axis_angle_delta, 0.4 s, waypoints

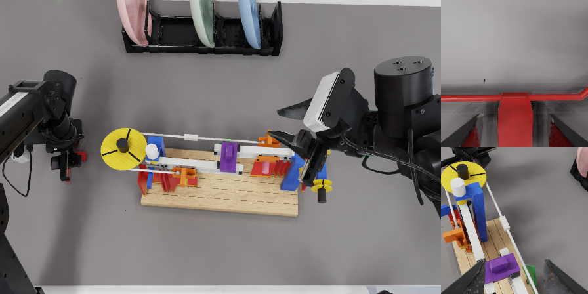R 274 -104 334, 39 72 -57, 90 -44 4, 36. L 354 299 17, 2 5 -100, 99 14 3, 39. Camera -5 9 853, 42 -4 -91, 0 -100 4

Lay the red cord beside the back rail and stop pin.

right position: 0.0 0.0 0.0; rotation: 0.53 0.10 0.84 0.1; gripper: 3.6
left position: 0.0 0.1 -0.1; rotation: 0.83 0.47 0.30 0.5; gripper: 0.0
